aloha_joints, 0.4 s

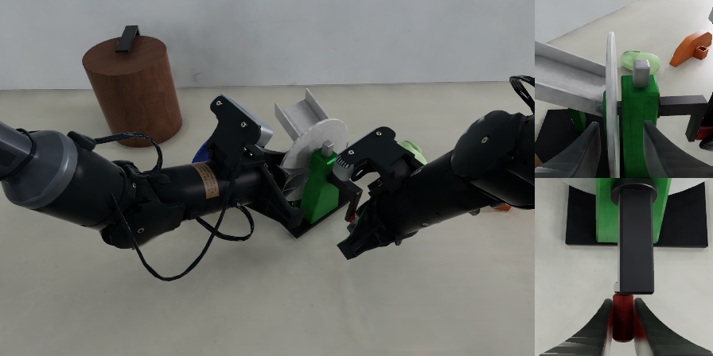R joints 23 96 -39 43 13 -58, 302 -132 55, 36 31 -88, 64 -77 -1, 13. L joints -38 112 -45 17 -41 -7, 349 -38 115, 58 -72 -37, -78 -63 0, 29. Camera 8 -15 451, 69 2 -72, 1 -100 -1
[-0.669, 1.950, -0.786, 0.292, -0.722, -0.125, 0.29, 0.408, 1.670, -0.676, 0.752, 0.218, -1.005, 0.13]

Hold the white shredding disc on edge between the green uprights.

[-0.658, 1.860, -0.679, 0.289, -0.737, -0.123, 0.30, 0.406, 1.672, -0.673, 0.780, 0.218, -1.043, 0.50]
